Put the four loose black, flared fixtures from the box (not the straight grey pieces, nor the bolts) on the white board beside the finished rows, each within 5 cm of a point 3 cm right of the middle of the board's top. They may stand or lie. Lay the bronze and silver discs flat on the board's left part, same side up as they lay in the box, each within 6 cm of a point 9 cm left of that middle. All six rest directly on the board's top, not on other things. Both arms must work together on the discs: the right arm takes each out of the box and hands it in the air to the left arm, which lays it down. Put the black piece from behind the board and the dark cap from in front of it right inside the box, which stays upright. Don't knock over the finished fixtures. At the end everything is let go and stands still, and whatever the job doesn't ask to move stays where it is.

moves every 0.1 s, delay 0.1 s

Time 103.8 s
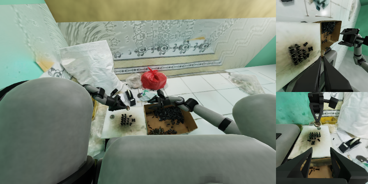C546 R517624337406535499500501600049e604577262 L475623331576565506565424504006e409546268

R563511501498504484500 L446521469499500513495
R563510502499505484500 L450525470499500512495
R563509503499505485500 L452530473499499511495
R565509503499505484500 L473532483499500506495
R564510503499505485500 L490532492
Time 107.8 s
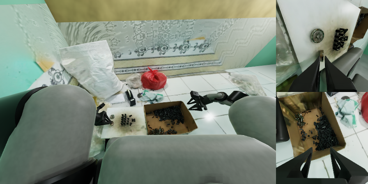C546 R589634340444582512521500598049e618545257 L449646316561580504579439504023e406546261

L497502499500500499509
L494502498
L492502497
L486493499499500501500
L483483500500501501500
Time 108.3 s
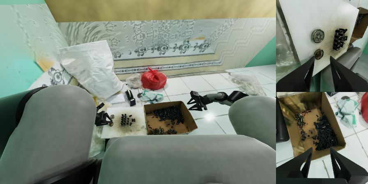C546 R589634340444582512521500598049e618545257 L447646316562579504579438504042e406545261

L489485507502508503500
L496490516504515505500
L508496520505518504500
L510499520505518504500
L507501519504517505500
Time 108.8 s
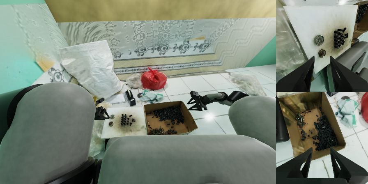C546 R589634340444582512521500598049e618545257 L443641322555584498582446483042e406544263

L507500520504517505500
L508499521505517504500
L508499521505517504500
L507500520504517505500
L508501518504517506500
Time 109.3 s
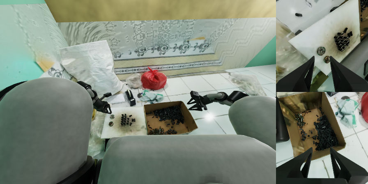C546 R589634340444582512521500598049e618545257 L445640333544589492577457453042e410549271

L508500519504517505500
L507499520505517505500
L507499522506517505500
L508500521505517505500
L508500521505517505500
